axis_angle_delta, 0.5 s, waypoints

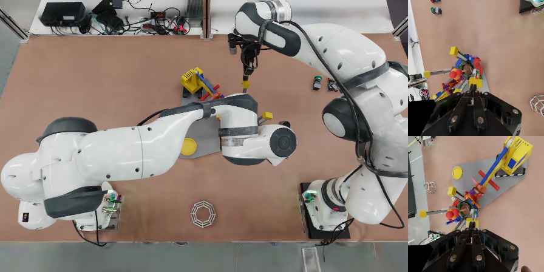R 488 -163 260, -37 2 -93, 93 0 -37, 0. L 197 -153 271, 37 0 -93, -93 3 -37, 0. Camera -83 20 1058, 34 0 -94, 0 -100 0

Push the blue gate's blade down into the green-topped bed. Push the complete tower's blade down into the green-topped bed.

right position: -0.8 -0.4 0.7; rotation: 0.31 0.60 -0.74 1.1
left position: 0.1 -0.4 -0.3; rotation: -0.59 -0.72 0.35 1.0; gripper: 0.0
